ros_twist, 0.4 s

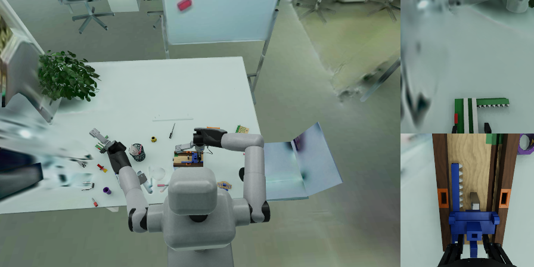R 434 -28 39, 2 -1 -100, 100 -7 2, 31. L 557 601 27, 41 58 -70, 82 -58 -1, 47. Camera -170 4 1345, 51 -3 -86, -6 -100 0

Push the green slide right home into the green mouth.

right_twist: {linear: {x: 0.000, y: 0.000, z: 0.000}, angular: {x: 0.00, y: 0.00, z: 0.00}}
right_gripper: {position: 0.032}
left_twist: {linear: {x: 0.000, y: -0.001, z: 0.001}, angular: {x: 0.00, y: 0.00, z: 0.01}}
left_gripper: {position: 0.002}
